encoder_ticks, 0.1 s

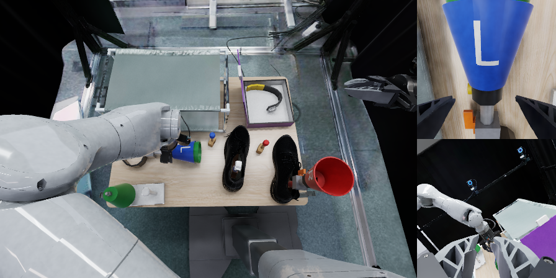R joints -54 -21 47 -98 88 25 56, 409 -123 411, 15 99 -6, 82 -16 -54, 21. L joints 161 43 -112 -92 -35 21 -33, 370 353 77, 1 10 -99, -100 4 0, 73. Camera 165 202 792, 32 0 -95, -1 -100 0
1429,1815,2584,933,3049,2331,2685,21,3885,2538,774,996,1646,2283,1668,73

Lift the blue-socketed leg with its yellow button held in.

1429,1815,2584,933,3049,2331,2685,22,3917,2545,766,1018,1642,2275,1682,72
